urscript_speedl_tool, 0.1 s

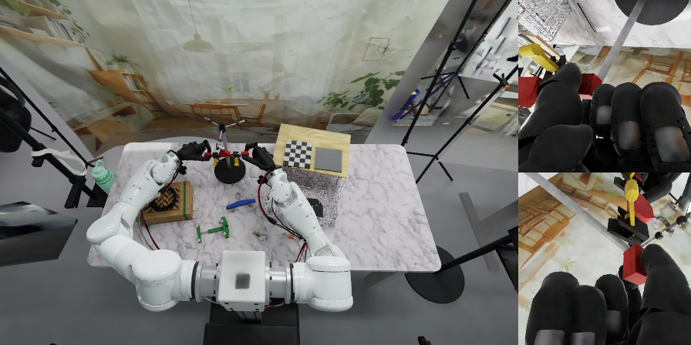R -69 972 693, -96 -21 17, -17 -1 -99, 14, tips 6 -130 191, 20 -144 183, 11 -119 113, 15 -111 103, 21 -115 97. L -233 1033 726, 85 53 -6, 8 0 100, 14, tips -21 144 197, -16 155 197, -11 118 119, -7 115 105, 2 117 92. Camera 1289, -1 85 52, 100 1 0

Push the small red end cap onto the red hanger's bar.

speedl(in_tool([0.007, -0.003, 0.013, 0.00, 0.00, 0.00]), a=5) # right
rq_move(255) # right
set_thumb([0.000, 0.000, 0.000]) # right
set_index([0.000, 0.000, 0.000]) # right
set_middle([0.000, 0.000, 0.000]) # right
set_ring([0.000, 0.000, 0.000]) # right
set_little([0.000, 0.000, 0.000]) # right
speedl(in_tool([0.000, 0.000, 0.000, 0.00, 0.00, 0.00]), a=5) # left
rq_move(247) # left
set_thumb([0.000, 0.000, 0.000]) # left
set_index([0.000, 0.000, 0.000]) # left
set_middle([0.000, 0.000, 0.000]) # left
set_ring([0.000, 0.000, 0.000]) # left
set_little([0.000, 0.000, 0.000]) # left
